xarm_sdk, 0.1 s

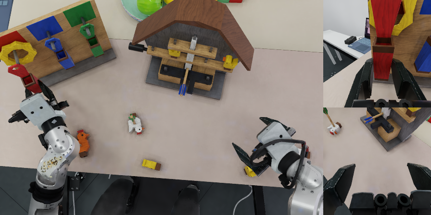R 261 -237 142, 59 54 -60, 72 -69 8, 82. L 337 264 131, 81 57 -12, 58 -82 0, 26. Camera 141 -49 820, 24 2 -97, 7 -100 0
right.set_servo_cartesian([261.5, -236.6, 142.4, 172.2, -52.8, 52.1])
right.set_gripper_position(849)
left.set_servo_cartesian([337.3, 264.1, 130.9, -179.6, -83.1, 34.9])
left.set_gripper_position(266)

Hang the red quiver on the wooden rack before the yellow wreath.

right.set_servo_cartesian([261.5, -236.7, 142.4, 172.2, -52.8, 52.1])
right.set_gripper_position(850)
left.set_servo_cartesian([341.1, 257.1, 131.7, -184.1, -83.6, 38.1])
left.set_gripper_position(0)
